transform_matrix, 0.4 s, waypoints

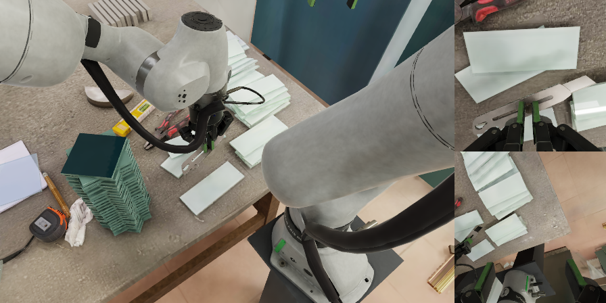R 299 -586 322, 2 16 -99, -44 -89 -15, 91. L 309 -257 62, 2 1 -100, -13 -99 -1, 13. Camera -122 -1 710, 48 -35 -80, -59 -81 1
right matrix: 0.899 -0.437 0.023 0.299 -0.435 -0.887 0.156 -0.586 -0.048 -0.150 -0.987 0.322; gripper: 0.091
left matrix: 0.991 -0.133 0.024 0.309 -0.133 -0.991 0.010 -0.257 0.023 -0.014 -1.000 0.062; gripper: 0.013

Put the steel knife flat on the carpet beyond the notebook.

right matrix: 0.899 -0.437 0.022 0.299 -0.435 -0.887 0.155 -0.586 -0.048 -0.149 -0.988 0.321
left matrix: 0.989 -0.146 -0.003 0.306 -0.146 -0.989 0.009 -0.255 -0.004 -0.008 -1.000 0.082; gripper: 0.000
